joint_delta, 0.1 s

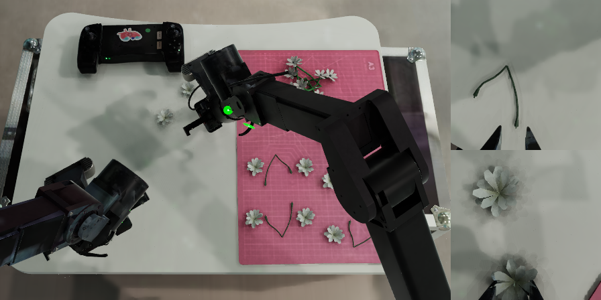R joints 30 139 97 -18 0 0, 470 0 13, 40 26 -88, 54 -84 0, 22. L joints -37 89 39 -33 -19 -66, 230 188 57, 29 17 -94, 50 -87 0, 17. Camera 0 -4 845, 42 -2 -91, -2 -100 1

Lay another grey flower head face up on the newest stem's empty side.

R496483491494497497496 L500500500500500500501
